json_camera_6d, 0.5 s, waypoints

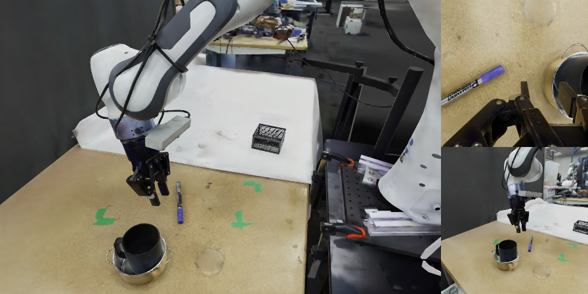R -148 121 648, 22 90 37, -34 42 -84, 39. Camera 622, 0 -81 -59
{"arm": {"position": [-0.148, 0.121, 0.648], "rotation": [0.915, -0.065, -0.398, -0.336, 0.424, -0.841], "gripper": 0.039}}

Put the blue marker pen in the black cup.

{"arm": {"position": [-0.138, 0.081, 0.741], "rotation": [0.362, -0.049, -0.931, -0.915, 0.174, -0.365], "gripper": 0.040}}
